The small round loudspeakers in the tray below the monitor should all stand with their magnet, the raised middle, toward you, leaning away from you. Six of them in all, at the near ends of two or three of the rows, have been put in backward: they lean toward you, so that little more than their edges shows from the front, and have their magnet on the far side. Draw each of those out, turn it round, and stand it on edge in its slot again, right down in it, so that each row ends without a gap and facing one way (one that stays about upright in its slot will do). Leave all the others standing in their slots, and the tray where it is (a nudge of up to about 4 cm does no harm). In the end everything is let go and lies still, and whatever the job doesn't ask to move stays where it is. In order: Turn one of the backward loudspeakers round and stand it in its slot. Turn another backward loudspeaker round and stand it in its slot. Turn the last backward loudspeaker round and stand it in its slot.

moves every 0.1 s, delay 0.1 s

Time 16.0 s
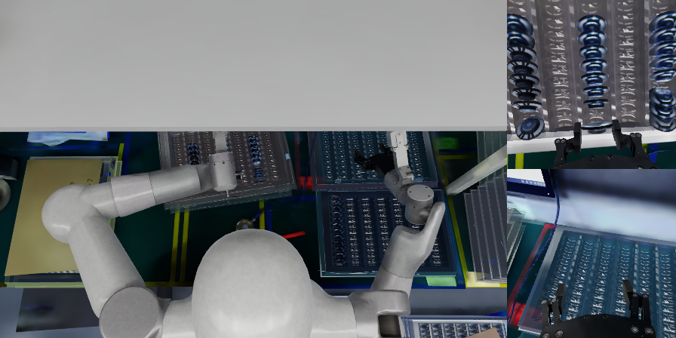C570 R586764362478557579596500528071e580758241 L481783346495597524598500518039e411705302

L501516501497501499490
L500514500
L501511498
L501507498
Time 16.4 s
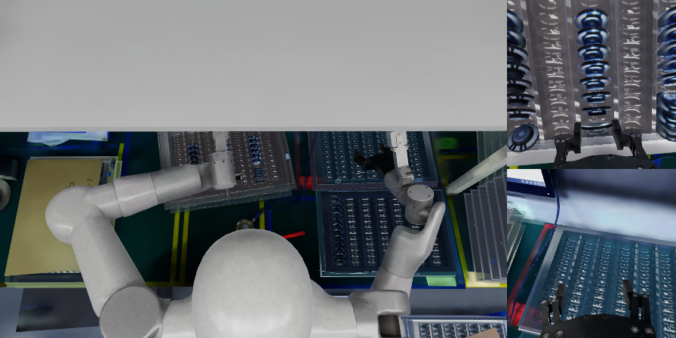C570 R586764362478557579596500528071e580758241 L481789346496598522599500517039e412707302

L501504499
L501502500500500500515
L501502499500500500515
L501501499500500500511
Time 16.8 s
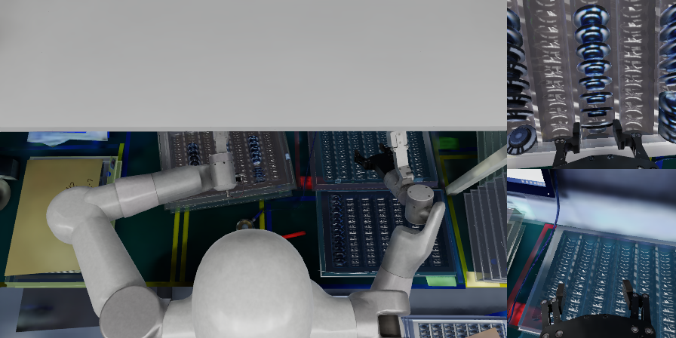C570 R586764362478557579596500528071e580758241 L481790346496598522598500517050e412707302

hold
hold
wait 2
L500494500
L500488500
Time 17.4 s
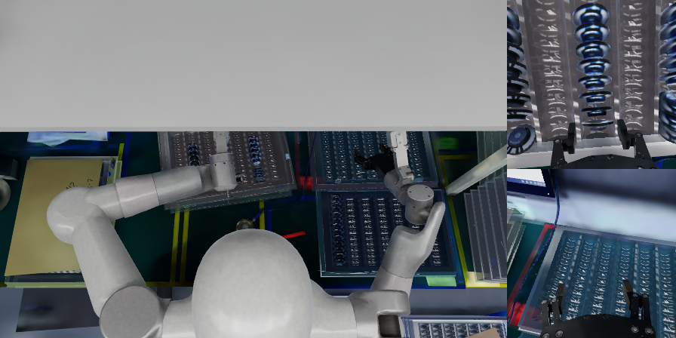C570 R586764362478557579596500528071e580758241 L481790345496598522599500517052e412707302

L495484500
L489483499
L477488496
L468494493498500500500
